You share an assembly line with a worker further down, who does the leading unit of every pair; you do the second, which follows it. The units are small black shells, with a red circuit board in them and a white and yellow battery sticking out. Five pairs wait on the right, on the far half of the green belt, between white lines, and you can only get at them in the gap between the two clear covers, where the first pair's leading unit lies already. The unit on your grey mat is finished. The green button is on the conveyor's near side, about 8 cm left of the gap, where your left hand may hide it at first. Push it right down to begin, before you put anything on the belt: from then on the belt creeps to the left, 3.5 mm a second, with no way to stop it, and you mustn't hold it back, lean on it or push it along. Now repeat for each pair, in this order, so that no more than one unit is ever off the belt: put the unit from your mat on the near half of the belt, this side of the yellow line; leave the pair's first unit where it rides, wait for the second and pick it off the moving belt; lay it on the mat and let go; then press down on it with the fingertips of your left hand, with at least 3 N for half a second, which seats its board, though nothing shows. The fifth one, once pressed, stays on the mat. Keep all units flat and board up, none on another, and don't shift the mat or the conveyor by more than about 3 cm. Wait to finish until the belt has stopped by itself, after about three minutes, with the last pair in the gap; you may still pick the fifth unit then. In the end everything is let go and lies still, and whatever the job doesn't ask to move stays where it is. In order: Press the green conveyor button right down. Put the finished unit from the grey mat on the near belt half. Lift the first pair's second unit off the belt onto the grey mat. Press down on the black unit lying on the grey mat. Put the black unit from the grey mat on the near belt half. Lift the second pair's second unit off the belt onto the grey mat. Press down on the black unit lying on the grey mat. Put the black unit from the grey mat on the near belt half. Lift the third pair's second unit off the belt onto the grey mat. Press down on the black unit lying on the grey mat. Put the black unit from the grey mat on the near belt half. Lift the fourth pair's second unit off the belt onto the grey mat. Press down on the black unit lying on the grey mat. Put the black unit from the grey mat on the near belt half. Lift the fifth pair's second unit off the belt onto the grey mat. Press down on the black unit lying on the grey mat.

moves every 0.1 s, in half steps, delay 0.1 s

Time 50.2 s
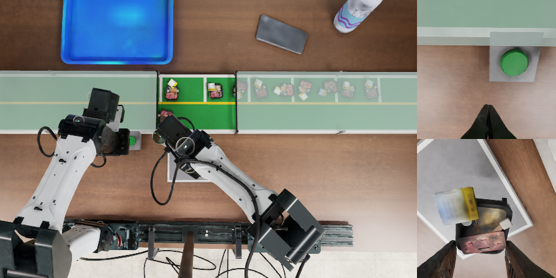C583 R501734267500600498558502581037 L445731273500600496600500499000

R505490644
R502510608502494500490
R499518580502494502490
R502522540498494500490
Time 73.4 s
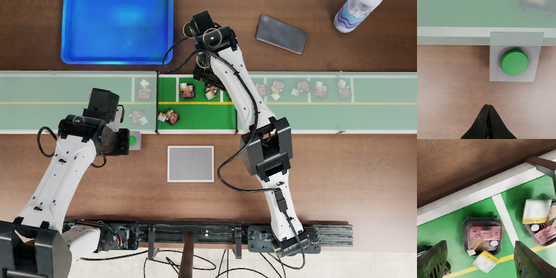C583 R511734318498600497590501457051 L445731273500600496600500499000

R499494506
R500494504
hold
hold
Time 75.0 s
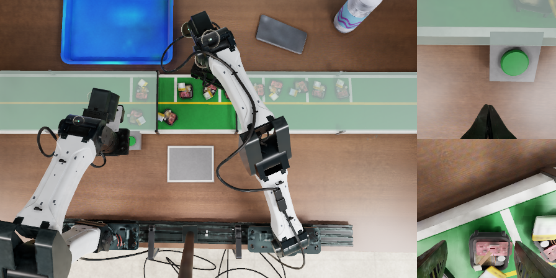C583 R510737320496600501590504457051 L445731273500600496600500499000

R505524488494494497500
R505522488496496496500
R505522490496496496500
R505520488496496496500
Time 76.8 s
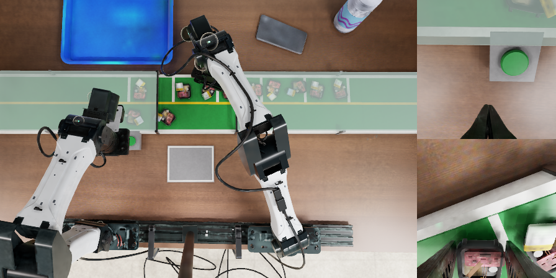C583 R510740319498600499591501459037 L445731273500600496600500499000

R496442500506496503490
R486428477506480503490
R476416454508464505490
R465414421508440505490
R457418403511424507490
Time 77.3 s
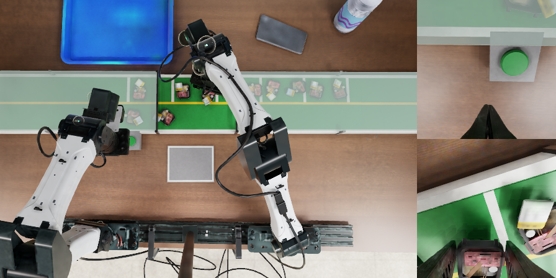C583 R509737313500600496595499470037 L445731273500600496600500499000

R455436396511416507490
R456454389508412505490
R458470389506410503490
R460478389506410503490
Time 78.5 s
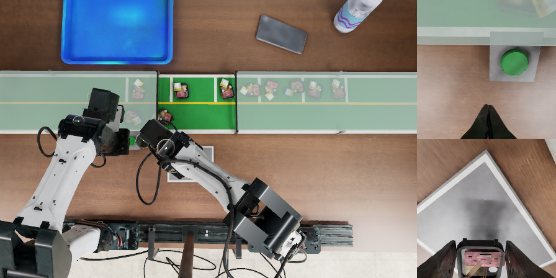C583 R491743263501600497561502579037 L445731273500600496600500499000

R502516498
R502514498
R500508500
hold
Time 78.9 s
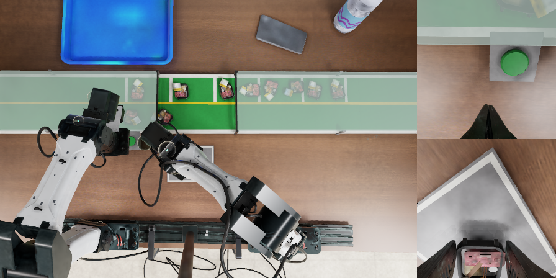C583 R491746263501600497559502581037 L445731273500600496600500499000

hold
hold
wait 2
R489480509503500506519
R476462518507500511519
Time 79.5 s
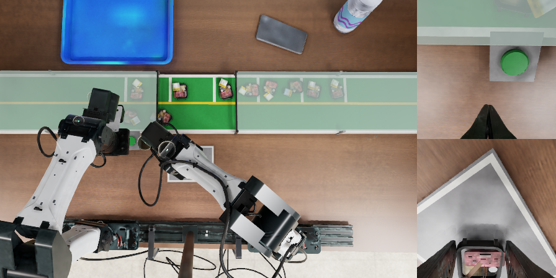C583 R491746263501600497559502581040 L445731273500600496600500499000

R483456514507500509513
R491450509505500508500
R515430509505500508500 L501494506502500500500
R533412513505500508500 L501486512506500499500
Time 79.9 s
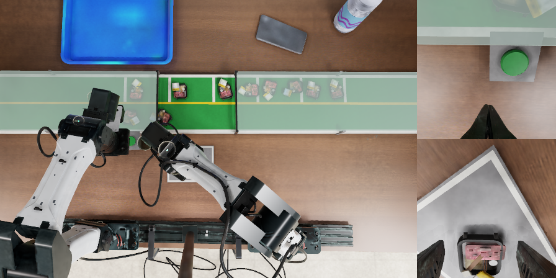C583 R492745262502600496558502581055 L445731273500600496600500499000

R568406524507500509500 L513484513506500499500
R601418531507500507500 L525482516506500499500
R629436529505498506500 L557480509506498497500
R637448526504494504500 L584484501506498497500
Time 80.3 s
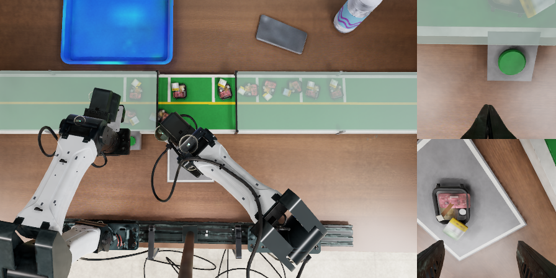C583 R504734266500600498560502580055 L446730273500600497600500499000

R639458524504492502505 L617490488504496498500
R638464522504490502505 L637494482504492498500
R622472517504488502500 L651502479502490498500
R606476515502488502500 L650512475498486498500
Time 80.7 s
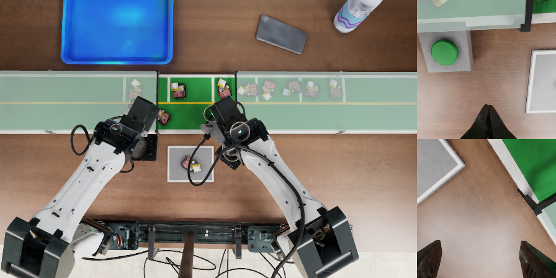C583 R528729271499600499562501578060 L465728270501600499600499494000

R577480509502488502500 L637520478498484498500
R559484505502488502500 L625522483500482498500
R538490499502490502500 L589530486500484498500
R528492498500492502500 L561538485498486500500
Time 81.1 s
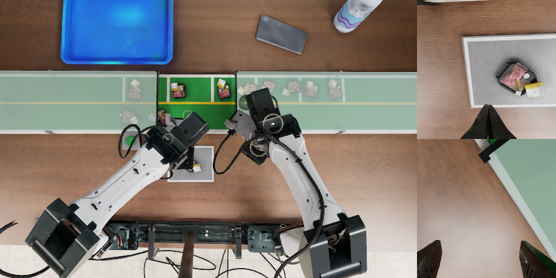C583 R542728273500600499560501580060 L486732264500600497600500495000

R518494496 L533538489496490502500
R512496497 L521536492496494502500
R507500493498500500500 L514530495
R505504493496500500500 L510526495
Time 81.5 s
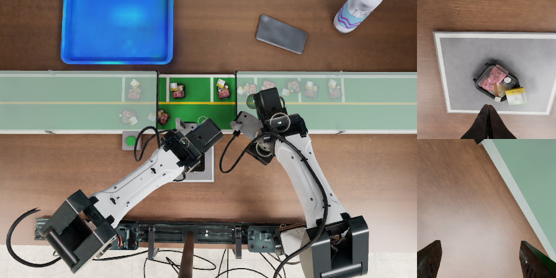C583 R544729273500600498558502582060 L491736263499600497600501500000

R504502496 L505522492
R504500496 L501522490
R504498496 L501520490
R504498496 L501520490
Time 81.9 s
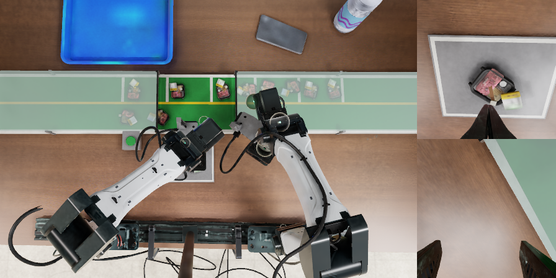C583 R545729273500600497557502582060 L492737264500600498600500500000

R504498498 L501520490
R504498498 L501520490
R502498498 L499516490
L497510494
L500506496
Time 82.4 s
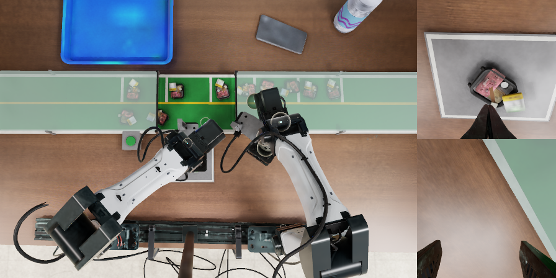C583 R545729273500600497558502582060 L492738263499600497600501500000

hold
hold
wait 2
L500510500
L502522500
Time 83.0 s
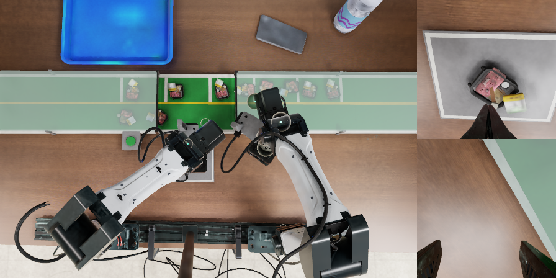C583 R545729273500600497558502582060 L492739263499600496600501500000

L500534498
L500540496
L498534496
L498526498
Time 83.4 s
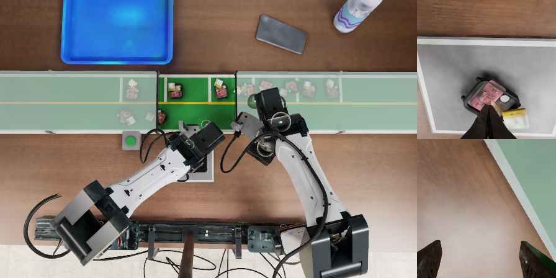C583 R545729273500600497558503582060 L492745263499600497600501500000

L498516500
L498512500
L498512500
L498512500
L498512500
L498512500
L498512500
L498512500
L498512500
L498512500
L498512500
L498512498
L498512500
L498512500
L498512500
L498512498
L498512500
L503486506504500498500
L509460511507500493500
R499494508504500502500 L481438514505500493500
R497488516506500501500 L453416516506500495500
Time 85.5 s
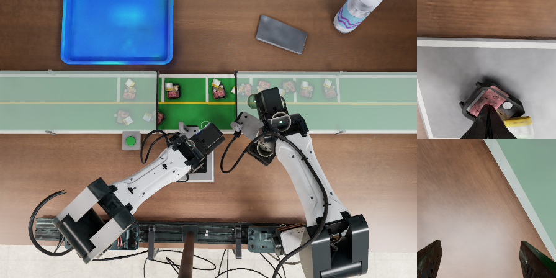C583 R545729273500600497558503582060 L492746262498600496600502500000

R483484516506500501500 L416408530507500493500
R471482513506502501500 L385416540509502493500
R438490498 L359436541508506495500
R406496486 L351448535506510499500
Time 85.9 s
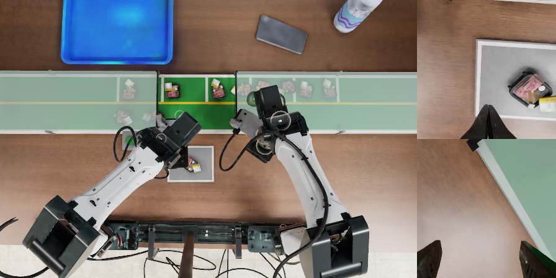C583 R543728274499600499558501582060 L477734266500600497600500506000

R373502477500506502500 L360460532506514499500
R355508473498512502500 L372466527506518499500
R345516470498516502500 L399476521506520501500
R343520468498518502500 L423482513504518502500
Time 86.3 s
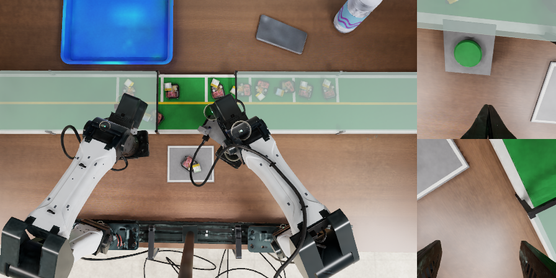C583 R522727271499600500554501584060 L455730272501600498600499508000

R353524471498520500500 L448490507502518502500
R361528476500520502500 L458494504500514502500
R394532483500518502500 L472498500500510502500
R421534489500516502500 L480500498500508502500
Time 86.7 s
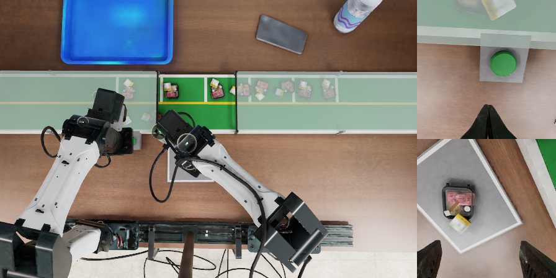C583 R498731265499600498556502583060 L447730274501600498600499503000

R459540490498512498500 L486504495498506502500
R483546487498510496500 L488504495496504502500
R495538486498506496500 L488502497
R499534488498504496500 L490500499
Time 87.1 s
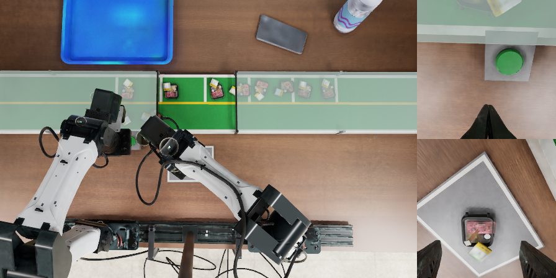C583 R491735264499600498560503580060 L446730273501600497600499501000

R505530486497502494500 L490498499
R507530485497502494500 L490498499
R507526485497502494500 L490498499
R505524486497500494500 L492498499
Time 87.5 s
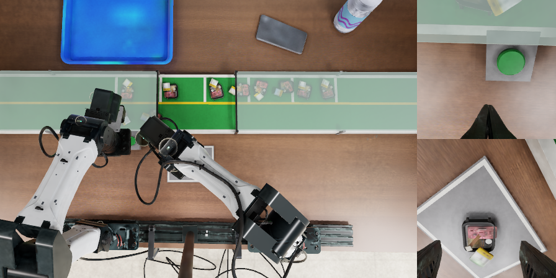C583 R490736265498600498561503579060 L445731273501600496600499501000

R505524486497500494500 L494498499
R505524486497500494500 L496498500
R507520489 L498498500
R506512495
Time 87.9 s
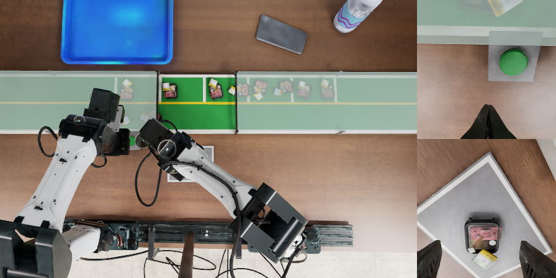C583 R491739263500600497561503579060 L445731273500600496600500500000

R502504500
hold
hold
hold
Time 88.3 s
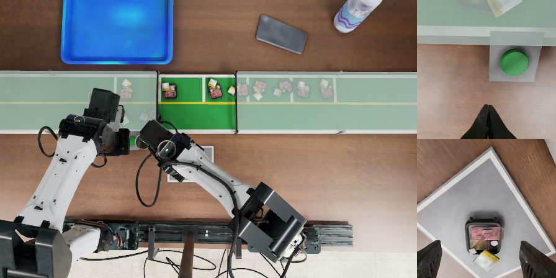C583 R491739263500600497561503579060 L445731273500600496600500500000

hold
R500510502500496500495
R498518504500494500495
R500528502500492498500
R502530502500492498500
R504526502500492498500
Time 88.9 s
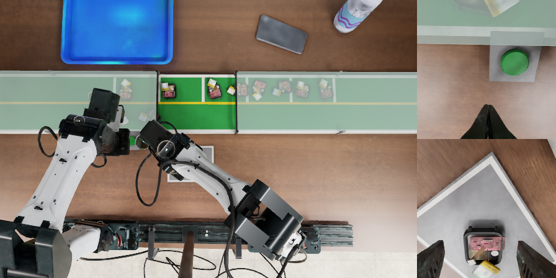C583 R490743263500600497561503579055 L445731273500600496600500500000

R504522502500494500500
R502514502500494500500
R502512502
R502506502
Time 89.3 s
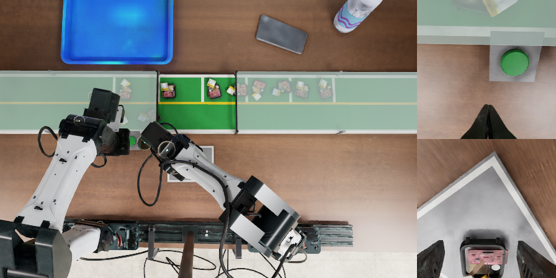C583 R490746263500600497560503580055 L445731273500600496600500500000

R502502502
hold
hold
hold
hold
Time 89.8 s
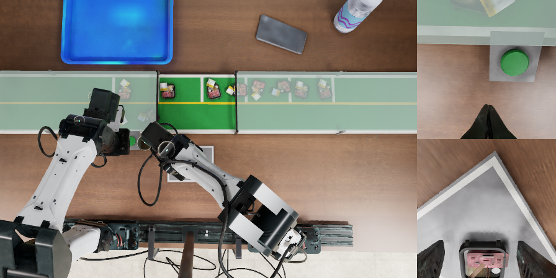C583 R490747263500600497560503580055 L445731273500600496600500500000

hold
hold
hold
R500500500500500500472
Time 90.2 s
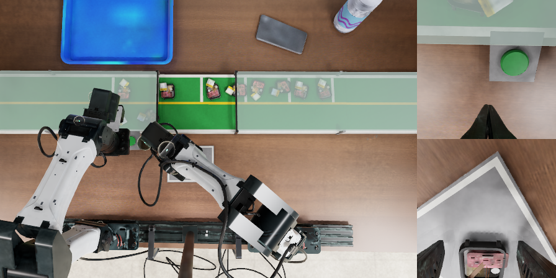C583 R490747263500600497558503581055 L445731273500600496600500500000

R500500500500500500472
R500500500500500500487
R500500500500500500491
R500500500500500500491
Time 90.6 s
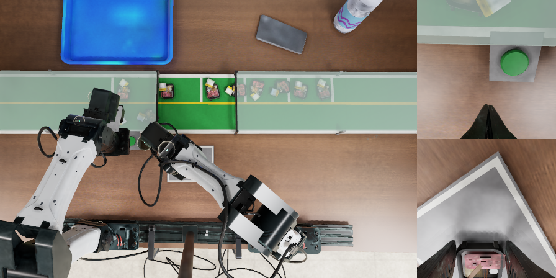C583 R490747263500600497558503582037 L445731273500600496600500500000

R500500500500500500491
R489482511505500506490
R476462520509500511490
R478452518509500511490
R478440518509500511490
R488426527507500507490
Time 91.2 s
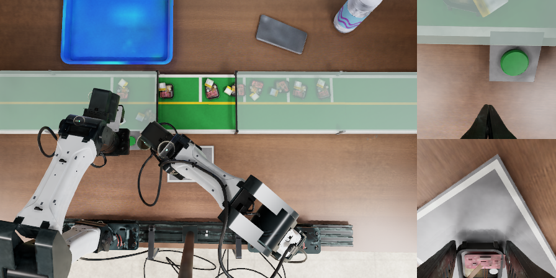C583 R490746263500600497558503582037 L445731273500600496600500500000

R495414537505500506490
R507408578507500507490
R520406615509502509490
R531428642511500511490
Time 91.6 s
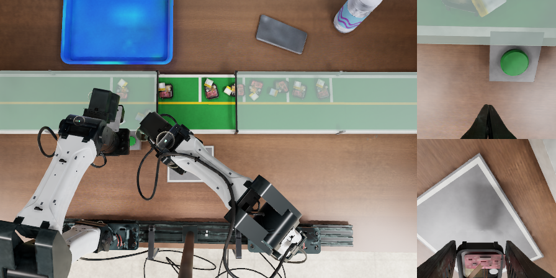C583 R492737269502600495558503581037 L445731273500600496600500500000

R539458645509498507490
R539496621502494502490
R535510601500492500490
R524518566500492500490
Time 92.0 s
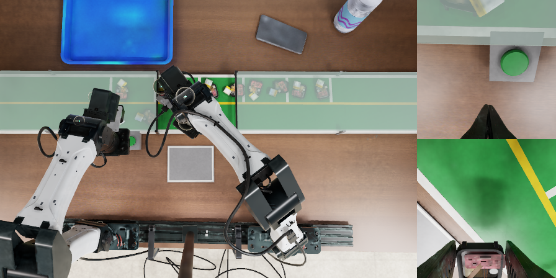C583 R499733291499600498561502579037 L445731273500600496600500500000

R518522543500494500490
R510522521498496500490
R505520516
R501512516
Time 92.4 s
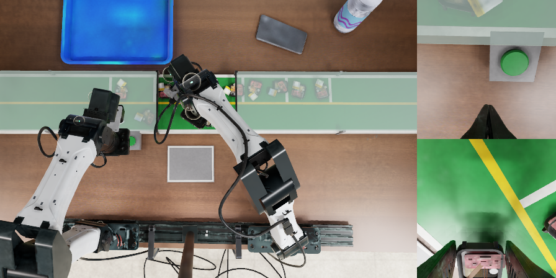C583 R503738296501600495559503581037 L445731273500600496600500500000

R501506512
R503506506
R504506504
R504506502
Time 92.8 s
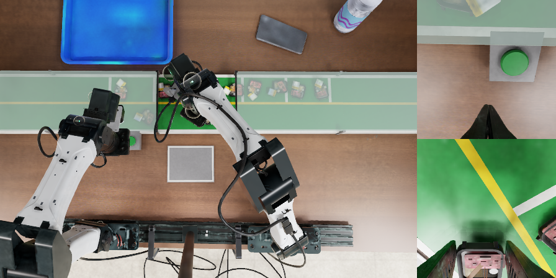C583 R502739297500600497558503581037 L445731273500600496600500500000

R504504502
R506504501
R506504501
R506504501
R504502502
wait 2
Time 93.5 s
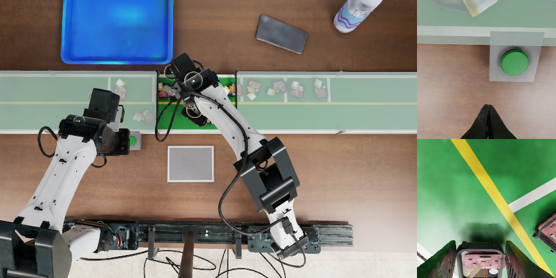C583 R503739297500600497559503581037 L445731273500600496600500500000

hold
R493480511506500503516
R486458521513500507516
R488446519511500507511
R488434519511500507500
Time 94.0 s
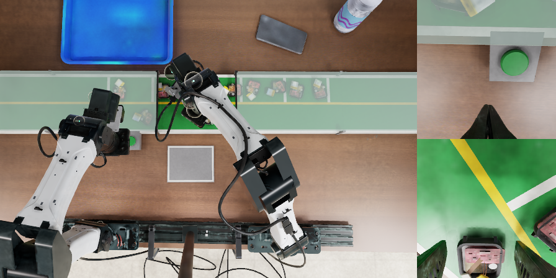C583 R503739298500600497558503581052 L445731273500600496600500500000

R504418528508500505500
R521408532504500502500
R547406554506500503508
R565414573510498505508
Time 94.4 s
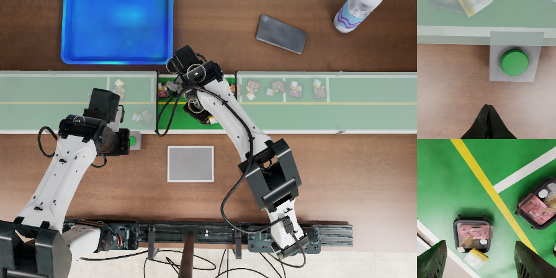C583 R506731300501600495559503581054 L445731273500600496600500500000

R564446565508496503500
R553472550506494501500
R530502521500492498500
R518516504496494496500
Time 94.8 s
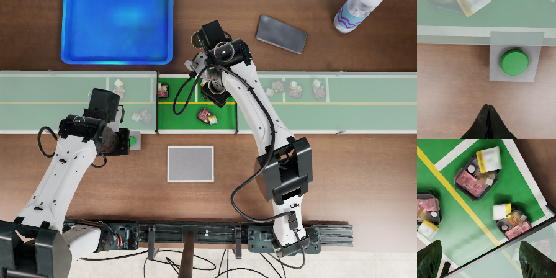C583 R517724309499600498560502580059 L445731273500600496600500500000

R508512501496496498500
R506510497
R504504498
hold
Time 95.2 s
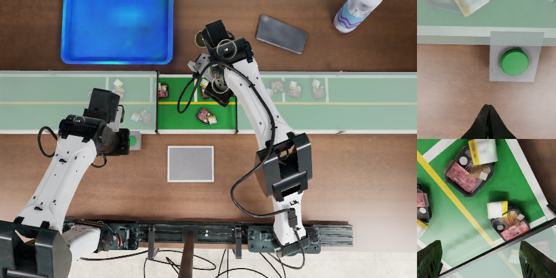C583 R519727310500600496559503581059 L445731273500600496600500500000

hold
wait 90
R497494510504490502500
R494486519508482501500
R496492520506458501495
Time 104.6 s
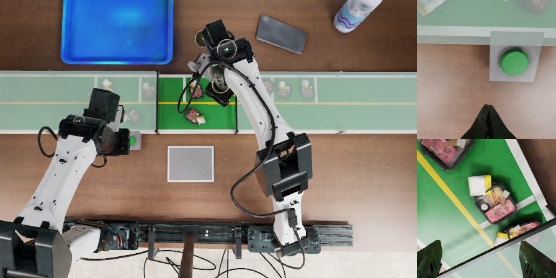C583 R519726310500600497557502582059 L445731273500600496600500500000

R500502518504438500495
R503518516500422496493
R503526516498412496495
R507536507495422494500
